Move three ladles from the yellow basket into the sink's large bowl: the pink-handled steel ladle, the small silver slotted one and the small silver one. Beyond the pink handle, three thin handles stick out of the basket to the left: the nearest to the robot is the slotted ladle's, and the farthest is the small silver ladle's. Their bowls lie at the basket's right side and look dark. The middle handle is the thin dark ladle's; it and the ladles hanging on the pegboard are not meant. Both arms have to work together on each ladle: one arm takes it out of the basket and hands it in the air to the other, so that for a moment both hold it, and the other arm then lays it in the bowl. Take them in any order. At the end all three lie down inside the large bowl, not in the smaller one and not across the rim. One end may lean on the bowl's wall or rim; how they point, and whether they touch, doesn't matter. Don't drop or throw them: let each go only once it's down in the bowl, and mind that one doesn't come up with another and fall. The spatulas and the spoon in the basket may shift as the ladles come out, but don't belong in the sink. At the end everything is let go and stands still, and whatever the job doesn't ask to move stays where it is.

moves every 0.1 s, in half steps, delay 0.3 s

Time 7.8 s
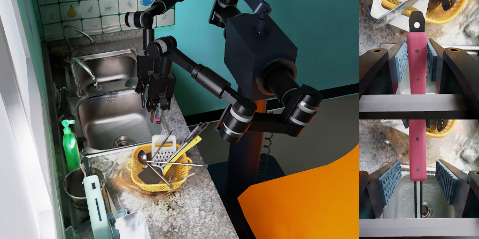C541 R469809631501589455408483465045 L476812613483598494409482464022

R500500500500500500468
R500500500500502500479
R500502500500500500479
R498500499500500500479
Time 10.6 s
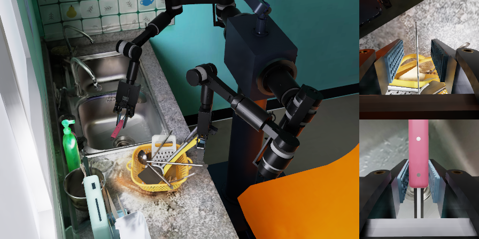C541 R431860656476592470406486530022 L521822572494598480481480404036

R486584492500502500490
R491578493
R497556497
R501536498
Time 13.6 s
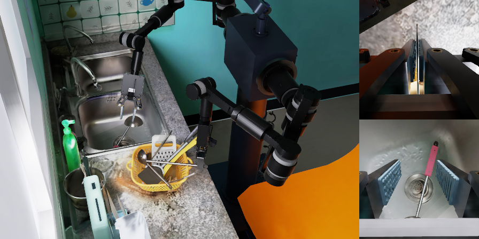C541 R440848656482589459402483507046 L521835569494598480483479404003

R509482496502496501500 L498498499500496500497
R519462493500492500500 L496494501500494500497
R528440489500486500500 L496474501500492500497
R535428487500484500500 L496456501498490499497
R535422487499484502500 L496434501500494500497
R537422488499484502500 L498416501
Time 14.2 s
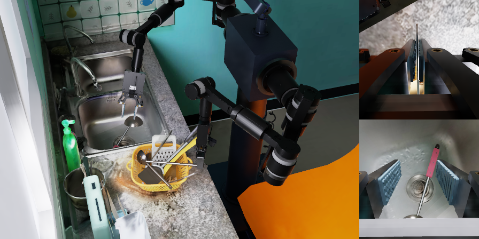C541 R443843655484590458401484503046 L521834569495598480485479403003

R537422488500484500496 L483412516500508500497
R535424487500484500500 L468418530500520500497
R537424486500484500494 L451454546502534501497
R537422486500484500500 L437484561504542501497
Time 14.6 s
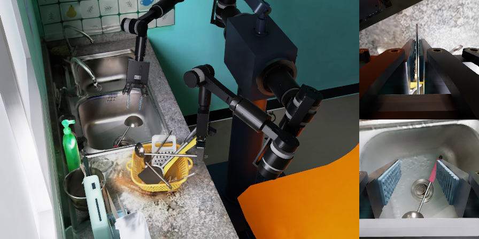C541 R451827653489589457402483491046 L520819570496598480487479403003

R535426485500484500500 L434498564504544501497
R537424486500484500500 L433502566501546502497
R538426482499484502500 L436504565501546502497
R540428476499484502500 L433504566504546501497
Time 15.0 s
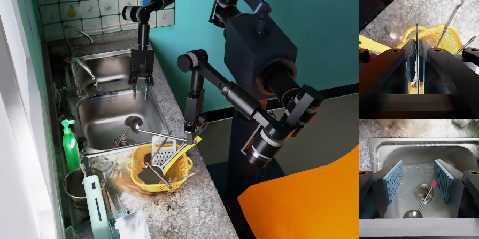C541 R458811650494590456404483479040 L508810580490598483461481410003

R535466456500488500500 L434502564504544501497
R528502437500490500500 L434502564504544501497
R522520446500494500500 L434504564502544501497
R512526458 L434504564502544501497
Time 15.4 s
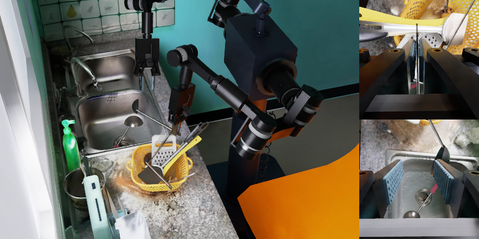C541 R466797645499590455407483468040 L494811594484598490432482429003

R504516478 L449502554502536501497
R504504495 L460502545504528501497
L479502523502514501497
L496500505
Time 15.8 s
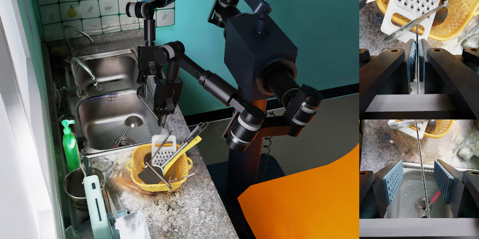C541 R470800635501589455408483464040 L480811607481598497412482456003

hold
hold
hold
R498512493500500500493
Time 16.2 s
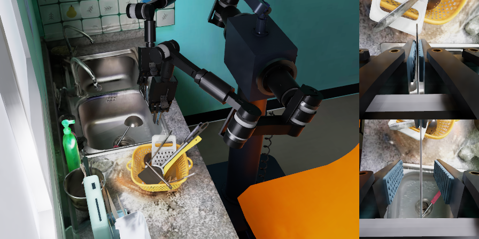C541 R470800635501589455408483464040 L476811611481598500408482465003

R498524487500500500493
R498540479500500500490
R495552474
R498544479498500499494
R499534483
R498518491500500500473
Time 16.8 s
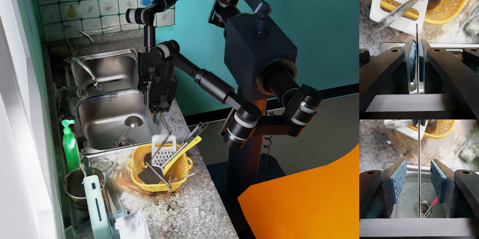C541 R470806632501589455408483465030 L476811611481598500408482465003

R501506498501500498475
R500500500500500500486
hold
hold
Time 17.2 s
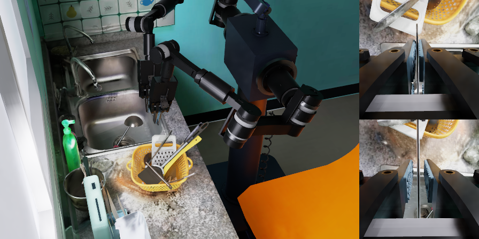C541 R469812629501589455408483464009 L476811611481598500408482464003

hold
hold
hold
hold
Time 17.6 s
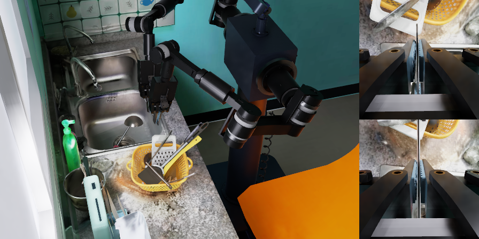C541 R469812629501589455408483464003 L476811611481598500408482464003

hold
R499500502 L499500502500500500528
L497500503500500500528
R490500528 L509500477500500500525
R480500555 L521500450500500500507
R456526573502510501497 L528500417498496499500
R437550582502522501497 L533500393496494499500
R428572575503530503497 L532500380494492500500
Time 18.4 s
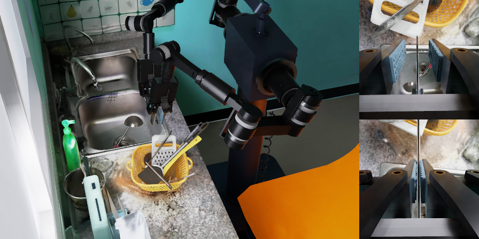C541 R468812633501589455408483465003 L477812608481598500408482464030

R424584563505534505497 L531500378489490501500
R426590554505532504497 L531500378489488501500
R429590550503532503497 L530500382489488501500
R427596544503528505497 L530500380489488501505
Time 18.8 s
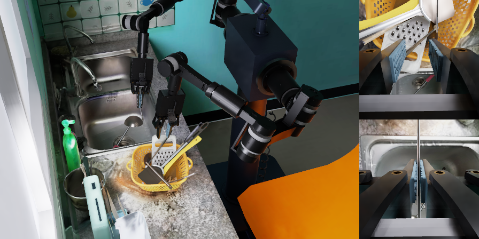C541 R455823648491590457403482482003 L485812586482598495410481461030

R427600535503524505497 L530502382489488501505
R430604526503520503497 L522520394489490501505
R433606516501516502497 L514538408492492500500
R436606507501512504497 L503544447
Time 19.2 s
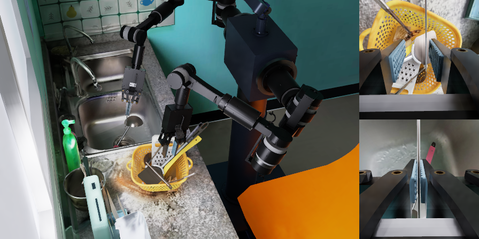C541 R439843658479590463402479504003 L491812561482597486413477456031

R439604503501510504497 L495544480
R445598497501506502497 L497526495
R452590494 L499508498
R460580488
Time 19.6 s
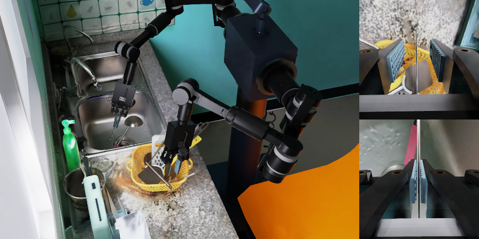C541 R424865661472590466404476516004 L493819546482596480416475453033

R462574487
R475556493
R492542491
R499528496
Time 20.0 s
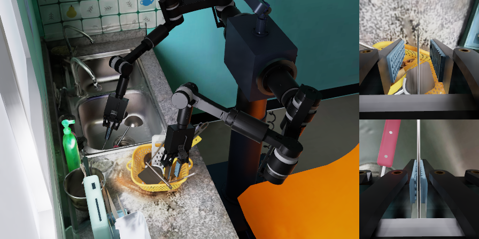C541 R413883660471590468405475517004 L493822545483596480415475453033

R501518498
R500508500
hold
hold
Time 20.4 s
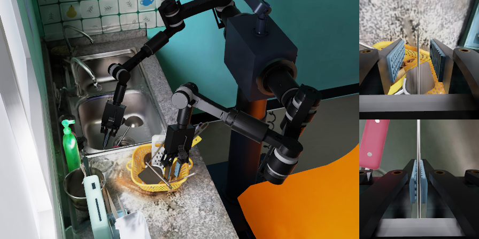C541 R410891659471590468405475516004 L493822545483596480415475453033

hold
R500500500500502500526 L499512498
R500500500500502500526 L496526493
R500500500500500500522 L493542490501502502495
R500500500500500500506 L489554487501502502495
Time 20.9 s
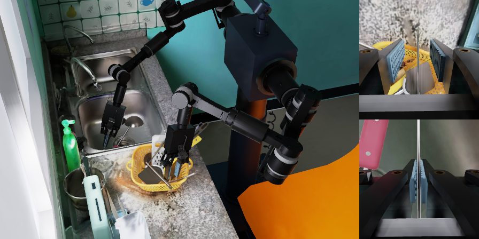C541 R410892659471590468405475517004 L493822545482596480416475453033

R505488505 L493544488502500501492
R508476509 L496532493
R518454511 L497518495500500500473
R527436514498498499500 L499506498500500500475
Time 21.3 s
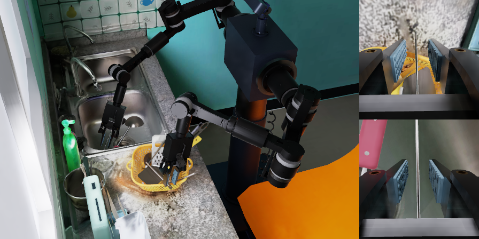C541 R411891659471590467405475517027 L491831543481596481415474454028

R543422504497494497500 L500500500500500500486
R557414496497494495500
R563408491497492497500
R563406491495492496500
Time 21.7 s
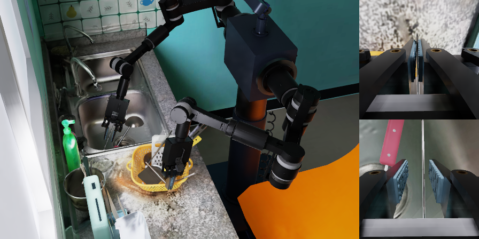C541 R416881660472590466404476516027 L490834542481596481415474454003

R563408489495494495500
R562412489495492495500
R548428491497494497500
R535446493498496499500
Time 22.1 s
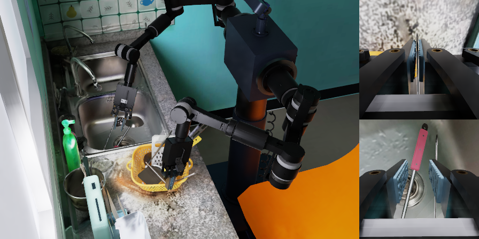C541 R430862658477590462403480511027 L490834542481596481415474454003

R518472497
R504492499
hold
hold
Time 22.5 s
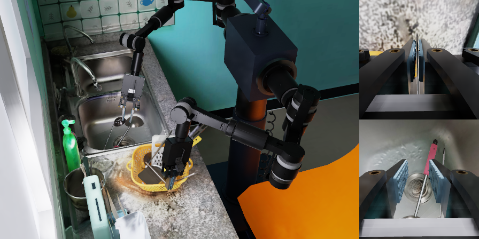C541 R440848656481589459402482507027 L490834542481596481415474454003

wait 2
R509480498501496498500 L500498500500496500497
R518462495501492498500 L499494502500494500497
R526440489500488500500 L497486503500490500497
R533428487499484502500 L496480505500484500497
R535424487498484499500 L499458504500488500497
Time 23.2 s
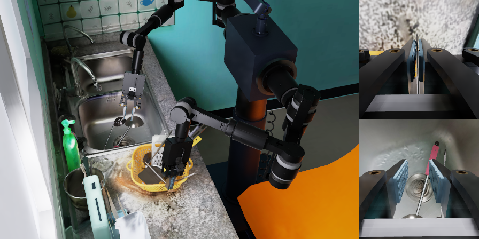C541 R442845656483590459402483505027 L490834542481596481416474453003

R535424487498484499500 L499440502500492500497
R535422487500484500505 L499418504
R535422487500484500505 L497404510
R537422488500484500505 L490426549504506501497
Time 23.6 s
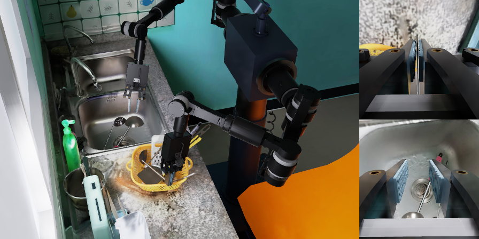C541 R449831653488589457402483494027 L490827543483596479420474446003

R537422488500484500500 L483454587508510502497
R537424488500484500500 L480480607508512500497
R535424487500484500500 L479498610508512500497
R537426479500484500505 L480504615510514501497
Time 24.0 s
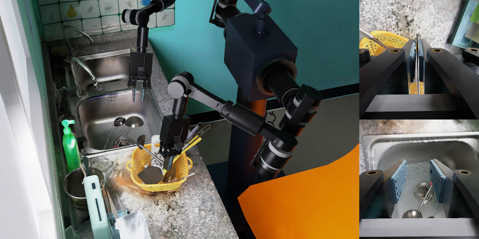C541 R456815651493589456403484482030 L489811549482597481419475446003

R540430476500484500505 L480502613510514501497
R535464456500486500505 L480502615508514500497
R530500438500490500500 L479504617508514500497
R522520444 L479504617510514501497
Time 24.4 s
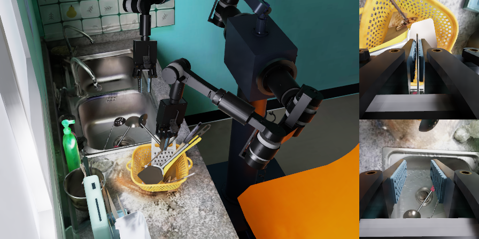C541 R464799647499589455406484471032 L484810573480597490415478453003

R512526460 L480504613508512500497
R504516478 L486504594506510500497
R502506494 L490502572506508500497
L494500536
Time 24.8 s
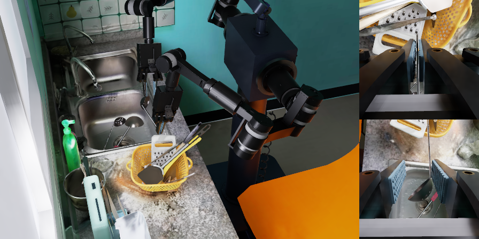C541 R469798637502589455408484465034 L479810597479598499410480461003

L499502510
hold
hold
hold
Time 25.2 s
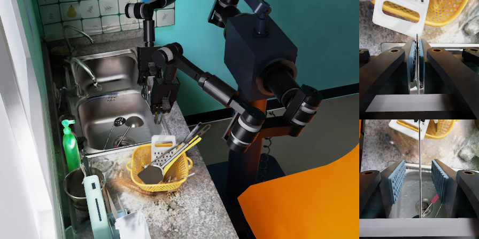C541 R470800635502590455408484464034 L477811610479598503409481464003

R501508496
R500514492
R498528487499500502496
R499538481
R499538481500500500494
R500540479
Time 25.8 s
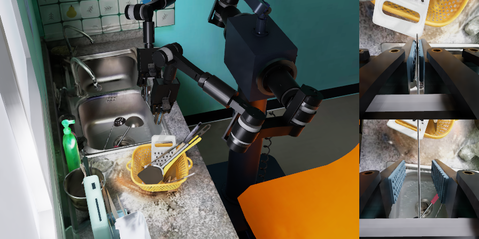C541 R469802634501589455408483465034 L477811610479598503409481464003

R500532485
R501522490
R500510494499500502472
R501504498499500502472
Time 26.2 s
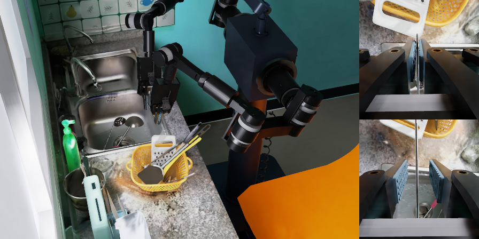C541 R469810630501589455408483465028 L477811610479598503409481464003

R500502500500500500484
hold
hold
hold
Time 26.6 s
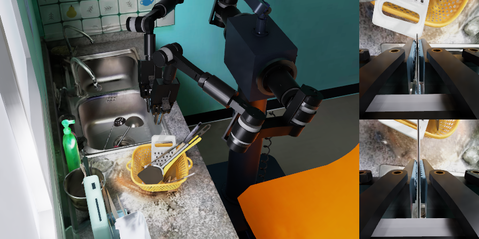C541 R470812629500589455408482464003 L477811609479598503409481464003

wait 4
R499500502 L499500502500500500528
R499500504 L499500504500500500528
R490500528 L508500479500502500524
R481500551 L517500455500500500507
R461520570500512500497 L525490428
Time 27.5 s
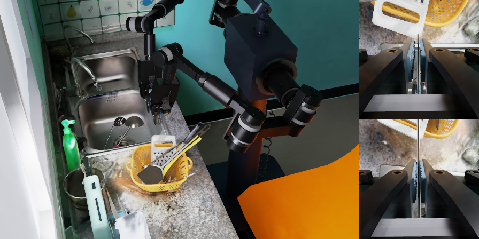C541 R469812629500589455408483465003 L477811609479598503409481464015

R450540579502522499497 L531480413
R447556570503528497497 L528466418
R447566554503534497497 L524456432
R451572548502536499497 L519462449
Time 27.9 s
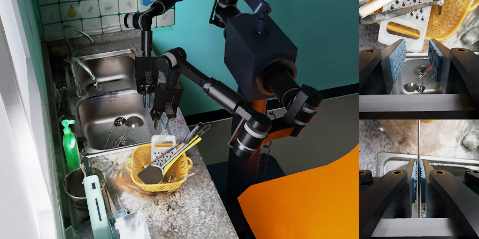C541 R464815640498589455406483471003 L482810599479598503408482464030

R451572546502534499497 L513470462
R452580543503534497497 L507484481
R456590537501534496497 L502496494
R465604521501530496497
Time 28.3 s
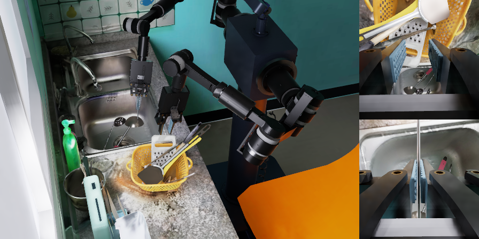C541 R452829652489590459401486496003 L486802585479598503409482464030

R470616510501528496497
R483620493501522496497
R493620481499516496497
R495612480499510496497
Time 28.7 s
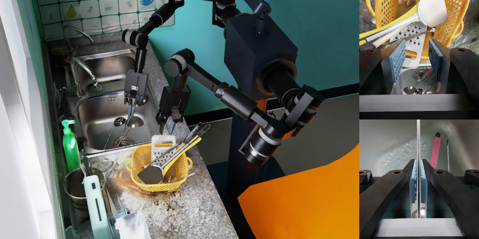C541 R443849658481591464403489521003 L487801584479598503409482464030

R494604486501506496497
R492588491
R493582494
R497560497
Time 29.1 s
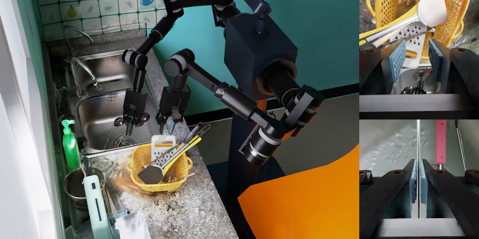C541 R440873656480592466406492533003 L487801584479598503409482464030

R499542498
R501526498
R502516501
R500506500
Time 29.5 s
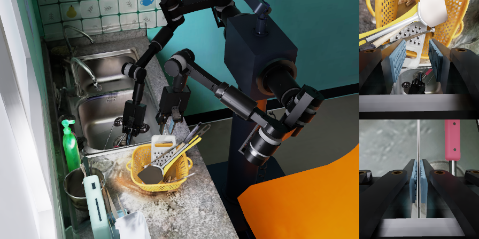C541 R439888655480592466406492534003 L487801584479598503409482464030

hold
hold
hold
R500500500499500502526
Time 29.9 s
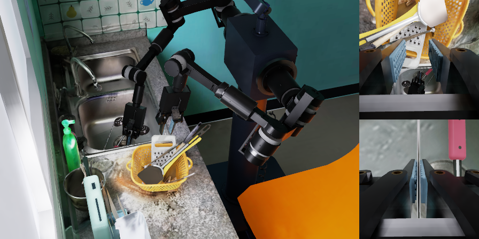C541 R439891655480592466406492534003 L487801584479598503409482464030

R500500500499500502526
R502500499500500500522
R500500500500500500506
hold
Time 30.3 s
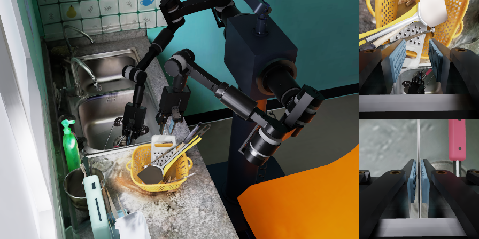C541 R439891654480592466406492534014 L487801584479598503409482464030

hold
hold
R503486505
R507472510
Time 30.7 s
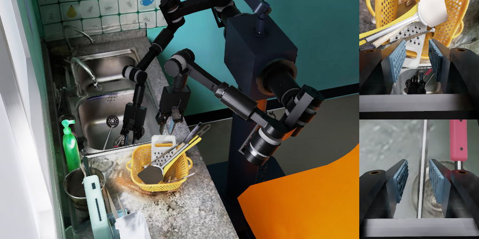C541 R439891654480592466406492533027 L487801584479598503409482464030

R506444516
R507424521
R499398516
R496382507
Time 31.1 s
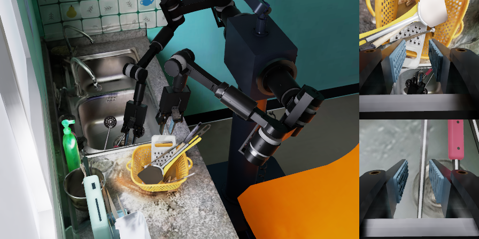C541 R440886656480592466406492533027 L487801584479598503409482464030

R497374510
R501374511
R512376518500502500510
R519378520500502500510
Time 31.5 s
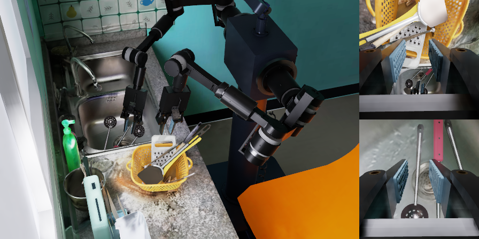C541 R441865658480592466406492533027 L487801584479598503409482464030

R524378526499500502516
R530380527499500502511
R523404523500500500512
R518428518500500500508
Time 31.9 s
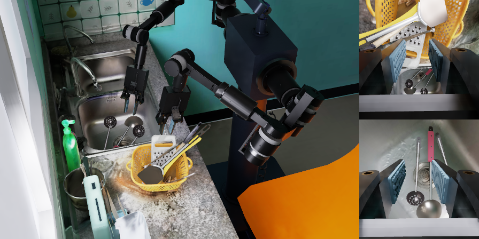C541 R444839662480592466406492534036 L487801584479598503409482464030

R510464509500500500505
R501492502
hold
hold
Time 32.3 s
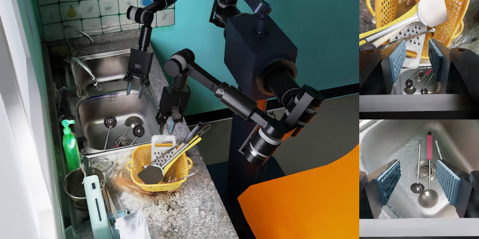C541 R449821666480592466406492534047 L487801584479598503409482464030

hold
hold
hold
hold
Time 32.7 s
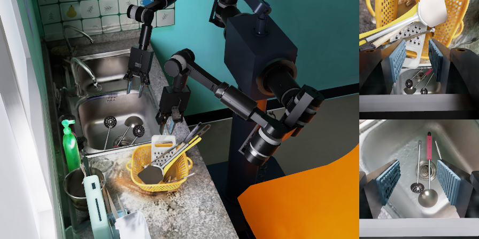C541 R449820667479592466406492534048 L487801584479598503409482464030

hold
hold
hold
hold
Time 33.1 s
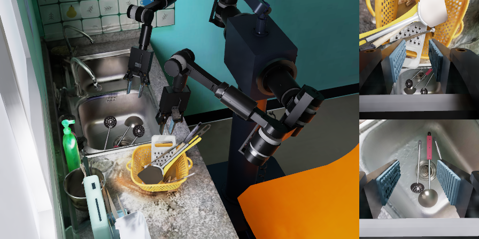C541 R449820667479592466406492534048 L487801584479598503409482464030

hold
hold
hold
hold
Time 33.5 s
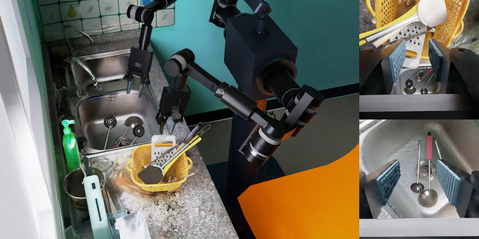C541 R449820667480592466406492534048 L487801584479598503409482464030

done
